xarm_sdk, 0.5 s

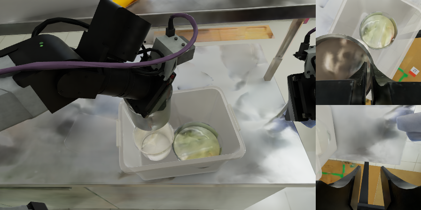R 283 -288 267, 49 7 -87, 15 -99 0, 33. L 261 34 337, 41 -55 -72, -80 -59 -1, 6. Camera 4 -3 700, 57 10 -82, 7 -99 -8
right.set_servo_cartesian([282.9, -287.8, 266.9, 179.9, -29.5, 8.7])
right.set_gripper_position(326)
left.set_servo_cartesian([261.2, 34.4, 337.1, -179.5, -43.6, -53.9])
left.set_gripper_position(54)

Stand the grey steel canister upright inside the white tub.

right.set_servo_cartesian([282.9, -287.8, 266.8, 180.0, -29.4, 8.7])
right.set_gripper_position(328)
left.set_servo_cartesian([264.3, 37.6, 299.5, -179.5, -43.5, -53.8])
left.set_gripper_position(0)
